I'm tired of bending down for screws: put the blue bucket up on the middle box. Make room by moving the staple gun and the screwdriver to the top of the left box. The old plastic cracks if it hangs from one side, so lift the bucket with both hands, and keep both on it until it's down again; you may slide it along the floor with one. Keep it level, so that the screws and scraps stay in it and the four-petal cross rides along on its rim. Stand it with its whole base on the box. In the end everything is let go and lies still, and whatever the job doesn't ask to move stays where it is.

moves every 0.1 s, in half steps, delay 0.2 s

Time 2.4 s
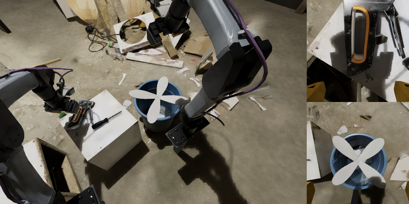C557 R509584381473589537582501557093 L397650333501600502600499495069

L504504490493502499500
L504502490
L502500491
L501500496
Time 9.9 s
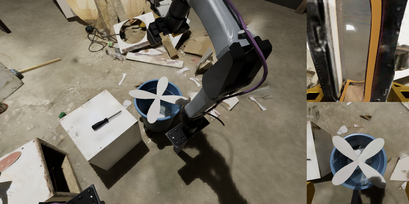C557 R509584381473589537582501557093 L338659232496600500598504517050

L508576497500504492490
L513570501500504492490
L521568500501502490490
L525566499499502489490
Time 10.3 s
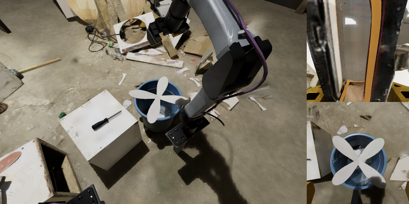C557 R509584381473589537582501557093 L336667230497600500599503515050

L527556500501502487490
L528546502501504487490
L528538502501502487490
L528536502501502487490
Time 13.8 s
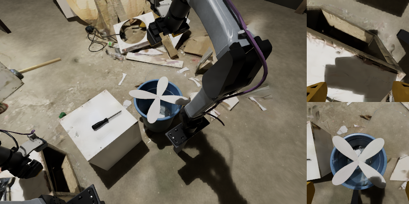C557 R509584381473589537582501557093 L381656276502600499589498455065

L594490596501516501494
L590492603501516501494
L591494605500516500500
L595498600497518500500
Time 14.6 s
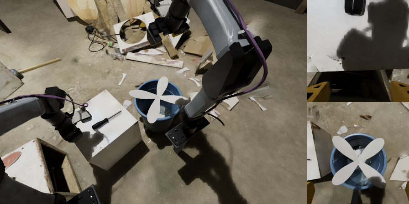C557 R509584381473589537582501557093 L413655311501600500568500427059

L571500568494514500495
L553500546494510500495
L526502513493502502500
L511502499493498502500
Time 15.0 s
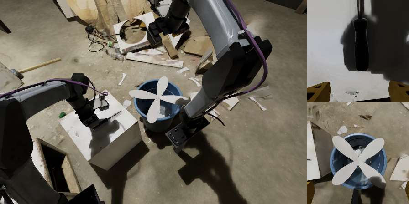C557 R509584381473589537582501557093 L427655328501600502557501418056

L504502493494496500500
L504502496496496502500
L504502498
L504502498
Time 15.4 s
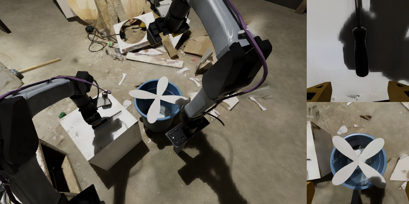C557 R509584381473589537582501557093 L429654329501600500556500417055

hold
hold
hold
hold
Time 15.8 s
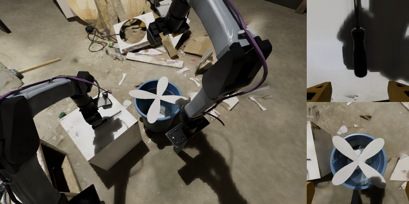C557 R509584381473589537582501557093 L430655328501600499557499418055

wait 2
L494528492
L488558484
L488560484
L490576491
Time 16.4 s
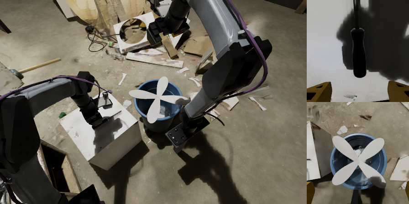C557 R509584381473589537582501557093 L430656328501600499558499418055

L490578508506502500500
L491562510508502500500
L491554510507502501500
L493546510508502500500
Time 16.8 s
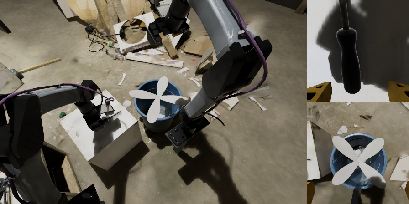C557 R509584381473589537582501557093 L430666325500600495558496418055

L493534510508502500500
L492526503
L493516502
L493510502
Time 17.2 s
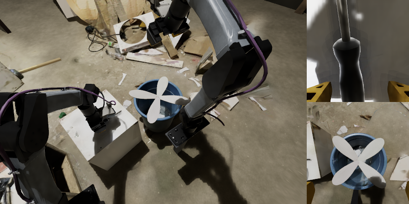C557 R509584381473589537582501557093 L430672325500600497558497418055

L493510499
L493508499
L493504502
L494500503
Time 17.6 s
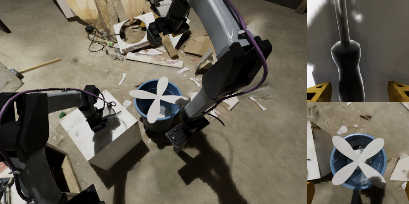C557 R509584381473589537582501557093 L430673325500600498557498418055

L497500500500500500460
L499500499500500500460
L501498499500500500465
L501498499499500501480
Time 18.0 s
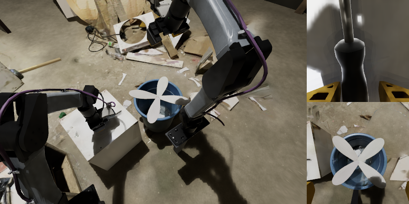C557 R509584381473589537582501557093 L429673326501600499557499418028

L500498497499500501481
L501498499499500501481
L500490497
L500480497
L500458497
L500434497
L500426500
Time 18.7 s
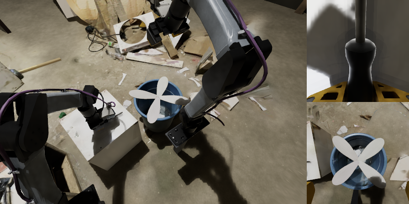C557 R509584381473589537582501557093 L429673326500600499557499418021

L501420511
L501430517508500500490
L501446511507500501490
L502456510506500500490
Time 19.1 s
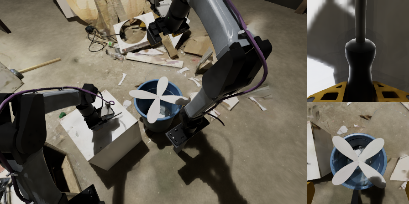C557 R509584381473589537582501557093 L429669324500600496557496418021

L501460511506500500490
L501460514507500501490
L502460515508500500490
L501462514508500500490
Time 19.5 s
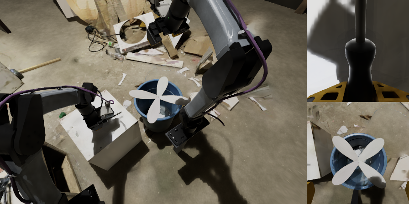C557 R509584381473589537582501557093 L429668324500600495557496418021

L501474511507500501490
L502488504
hold
L497506497
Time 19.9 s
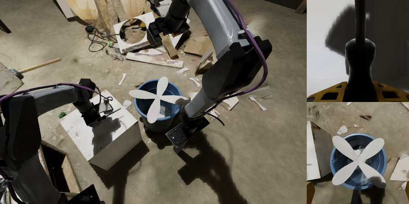C557 R509584381473589537582501557093 L429663326500600499557499418021

L499506499
L499506499
L499504499
L499504499
L499504499
L500504500
L500504500
L500504500
L500504500
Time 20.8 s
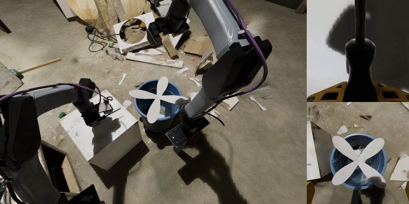C557 R509584381473589537582501557093 L429662326500600499557499418021

L500504500
L500504500
L500504500
L500504500
hold
L491504489499494499490
L482504478499488499490
L462504452499474499490
L442498433501460499490
L429484427506450500490
L426476433513446501490
L429480435513446501490
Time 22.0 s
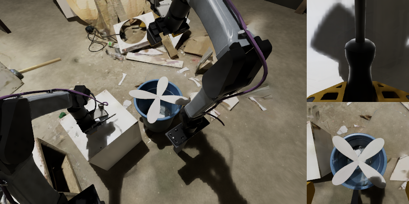C557 R509584381473589537582501557093 L423665316500600493567495426021

L429486432510446501490
L429490430509446502490
L427490428509446502490
L427490425509448502490
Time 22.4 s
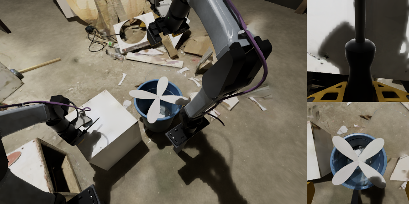C557 R509584381473589537582501557093 L410663302501600495585497447021

L426490427507448504490
L427492425506448503490
L429494424506450503490
L427494423506450503490
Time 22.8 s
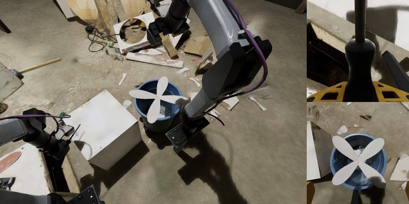C557 R509584381473589537582501557093 L398663288502600497597498474021

L428494421504452504490
L427494423504454504490
L428494421504456504490
L430498420503456503490
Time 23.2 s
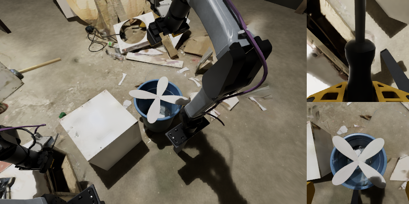C557 R509584381473589537582501557093 L386662275502600498600498505021

L428500421503458503490
L439520439503462503490
L447538457502468504490
L464552480502476504490
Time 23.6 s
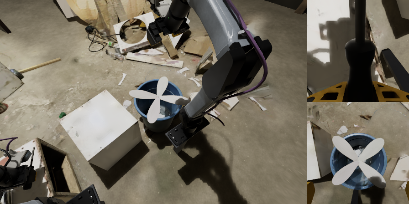C557 R509584381473589537582501557093 L375662260503600499594498534021

L473554494503480506490
L483548501503486506490
L492544500503490503490
L494540500503492503490
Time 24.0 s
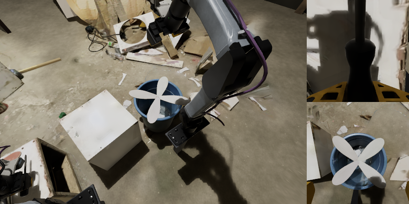C557 R509584381473589537582501557093 L370669256502600499590498544021

L497538500501494501490
L499528499
L500518500
L500512500
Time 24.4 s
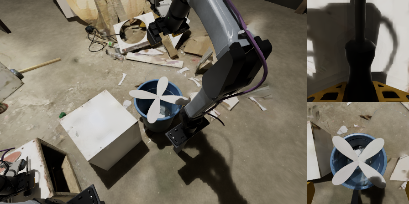C557 R509584381473589537582501557093 L370674256501600499589499546021

L504510498
L504510498
L506510497
L506508497
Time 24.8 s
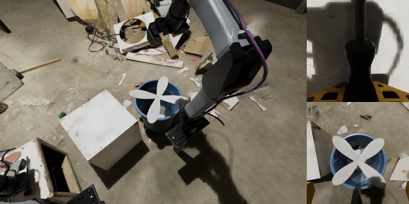C557 R509584381473589537582501557093 L369675256500600500588500547021

L506506497
L503502500
hold
hold
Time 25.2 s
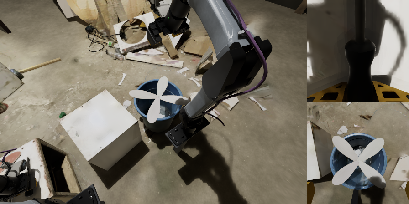C557 R509584381473589537582501557093 L369676256501600499588499548021

hold
L501500501501500501528
L501500501501500501528
L501500501501500501524
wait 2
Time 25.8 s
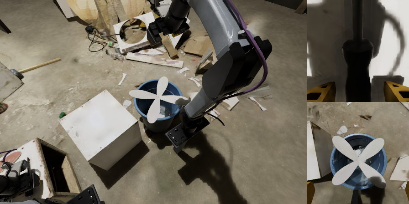C557 R509584381473589537582501557093 L370676256502600500588499548047

hold
L497482500
L497464500
L500420503503500500500
L503376506506498500500
L531374534510496501500
L569396561515496498500
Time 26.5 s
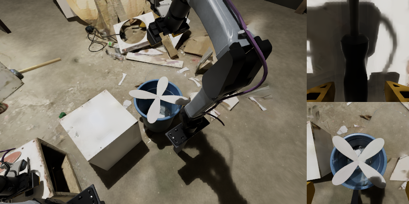C557 R509584381473589537582501557093 L370672256502600500587499548048

R503508503 L618442581516496488500
R507518504 L642476591516494482500
R516542509497500500493 L643492590515490484500
R525560514497498500493 L632492590516484488500
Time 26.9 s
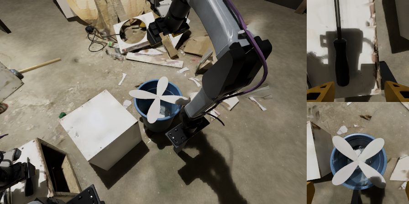C557 R509585381473589537582501557093 L377658266497600507588500548048

R531574520497498503492 L622488595521482492500
R531578523502494504500 L614486601524480495500
R530582527505492507494 L608486607525478496500
R527582530506492508500 L604486611527476497500
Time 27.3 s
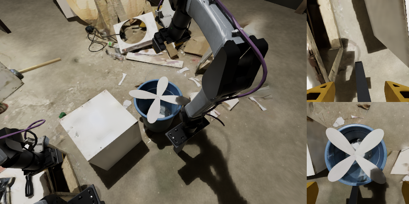C557 R514597383477592530584503555084 L399659279503599510588493547048

R527580533506492508495 L603486613527476497500
R526580534507490507500 L603490613525476496500
R527584536505490507494 L599490617524476497500
R527592536503490506495 L597482629530478500500
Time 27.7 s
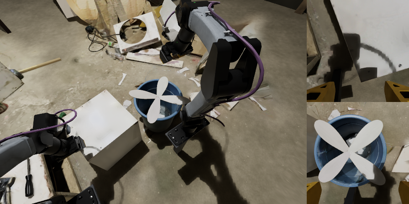C557 R521613385477593527584505554078 L418659292505598518586487549048

R529598537500490506494 L597476637533478503500
R529600537500490506500 L598476638533478503500
R529600537500492506494 L601478636531480501500
R530600535500492506500 L601478633531480501500
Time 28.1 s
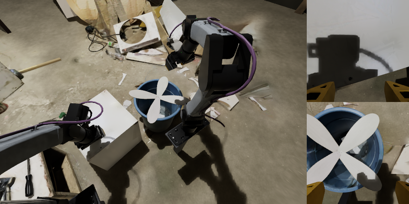C557 R527628389476594524583507555071 L436661307506597523584483552048

R530600533500492506494 L602478628530482500500
R531600531500492506500 L605478628530484500500
R531600531500492506495 L606482627530484500500
R530602530500492506500 L608488622530486500500
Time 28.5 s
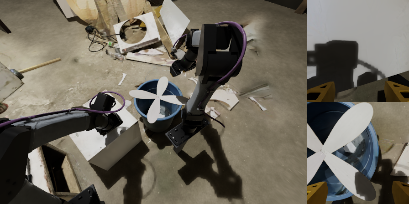C557 R534645393476595520583510555064 L453661324504595532581478554048

R528594526500494506494 L609500618530486500500
R525588523500494506495 L607508614530488500500
R516564515500494506494 L604518611528488502500
R509546511502494504500 L601522609528488502500
